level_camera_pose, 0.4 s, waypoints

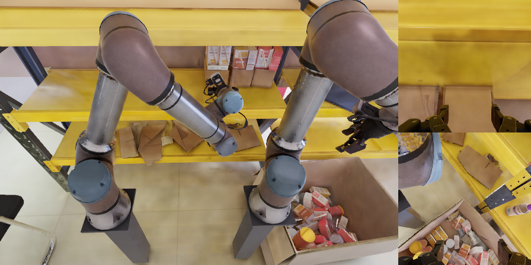R 526 551 486, -14 94 33, 56 -19 80, 75. L 117 592 862, -5 41 91, -100 0 -5, 61. Camera 660, 1 73 69, 100 -2 0
R632638371486594533556481580075 L529648465495541591400500495061

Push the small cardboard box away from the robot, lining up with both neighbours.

R632638372486594533556481580076 L529648466495541591400500495088
